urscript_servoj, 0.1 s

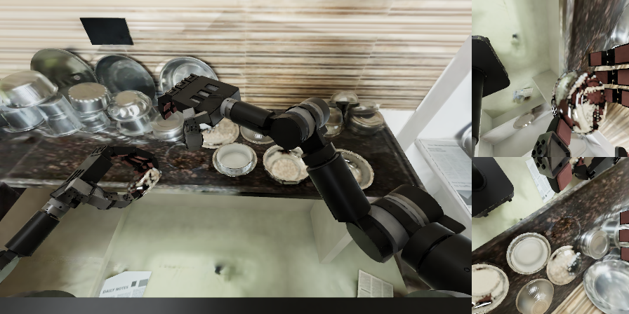R joints 157 -110 -116 -62 34 45 -19, 580 128 249, -21 83 -51, 95 5 -30, 109, tips -34 86 167, 45 202 221, 42 229 196, 41 248 164. L joints 77 44 105 119 -19 -17 117, 460 277 163, 12 -98 16, -86 -2 51, 77, tips -32 -94 159, 4 -185 190, -9 -205 163, -18 -214 128. Torso joints 76. Base. Camera 110 1 685, 66 1 -75, 0 -100 -1
servoj([2.7428, -1.9114, -2.0161, -1.0819, 0.5942, 0.7792, -0.3251]) # right
rq_move(17) # right
set_thumb([-0.034, 0.086, 0.167]) # right
set_index([0.045, 0.202, 0.221]) # right
set_middle([0.042, 0.229, 0.196]) # right
set_ring([0.041, 0.248, 0.164]) # right
servoj([1.3439, 0.7648, 1.8250, 2.0691, -0.3356, -0.2989, 2.0412]) # left
rq_move(95) # left
set_thumb([-0.032, -0.094, 0.159]) # left
set_index([0.004, -0.185, 0.190]) # left
set_middle([-0.009, -0.205, 0.163]) # left
set_ring([-0.018, -0.214, 0.128]) # left
set_torso([0.076])
set_base([0.000, 0.000, 0.0000])

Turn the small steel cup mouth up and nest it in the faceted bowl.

set_thumb([-0.034, 0.085, 0.167]) # right
set_index([0.046, 0.202, 0.221]) # right
servoj([1.3373, 0.8613, 1.7935, 1.9828, -0.4218, -0.3498, 1.9742]) # left
rq_move(96) # left
set_middle([-0.008, -0.205, 0.163]) # left
set_base([0.000, 0.000, 0.0002])
